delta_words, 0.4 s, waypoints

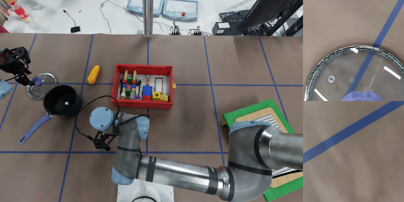R -158 768 114, 0 100 0, -86 0 51, 20. L -655 696 395, 0 100 0, 49 0 -87, 76. Camera 788, 1 93 36, 100 -1 0

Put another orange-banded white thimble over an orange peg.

R up 32 away 2 tipaway 0 close 20 L right 0
